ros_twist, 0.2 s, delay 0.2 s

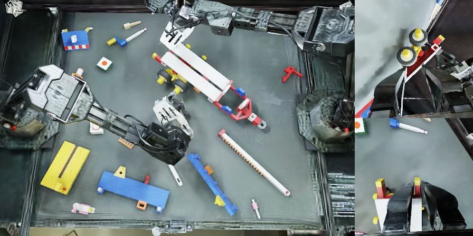R 234 30 114, 26 35 -90, 81 -58 1, 10. L 42 8 95, 89 3 -45, 37 51 77, 27. Camera -362 5 993, 35 0 -93, 1 -100 0

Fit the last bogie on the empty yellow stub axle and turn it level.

right_twist: {linear: {x: 0.008, y: 0.009, z: -0.030}, angular: {x: -0.11, y: 0.05, z: 0.02}}
right_gripper: {position: 0.000}
left_twist: {linear: {x: 0.000, y: 0.000, z: 0.000}, angular: {x: 0.00, y: 0.00, z: 0.00}}
left_gripper: {position: 0.026}
